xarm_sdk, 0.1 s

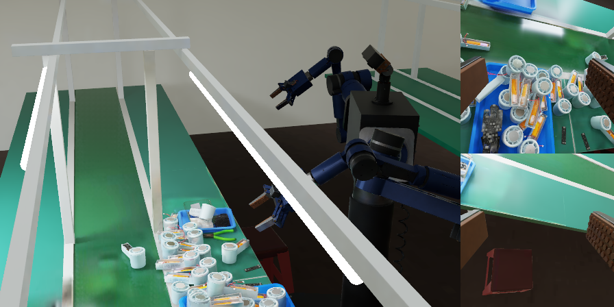R 324 -502 408, 77 2 -64, 31 -88 35, 75. L 367 520 386, 78 -2 -62, 24 -91 33, 75. Base. Camera 324 1873 1104, 7 -93 -37, -100 -8 0
right.set_servo_cartesian([323.7, -501.9, 408.3, 151.0, -43.5, 40.4])
right.set_gripper_position(845)
left.set_servo_cartesian([367.0, 520.0, 385.6, 152.2, -45.4, 35.1])
left.set_gripper_position(846)
base.move(0.0, 0.0, 0.0)

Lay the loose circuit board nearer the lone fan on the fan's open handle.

right.set_servo_cartesian([323.7, -501.8, 408.2, 151.0, -43.5, 40.4])
left.set_servo_cartesian([367.0, 519.9, 385.6, 152.2, -45.4, 35.0])
base.move(9.2, 3.5, -0.8)
